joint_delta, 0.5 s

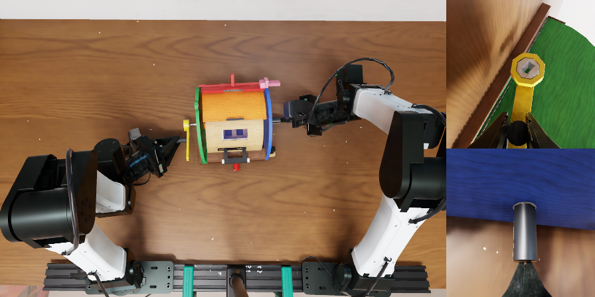R joints -1 123 75 -34 -50 -99, 400 -132 35, 12 77 -63, 97 6 25, 0. L joints 6 109 17 63 49 -90, 332 162 51, 66 -68 -31, 46 4 89, 12. Camera 63 34 786, 32 0 -95, 1 -100 0

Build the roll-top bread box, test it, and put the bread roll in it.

R499499500500497500500 L476503498519479483488
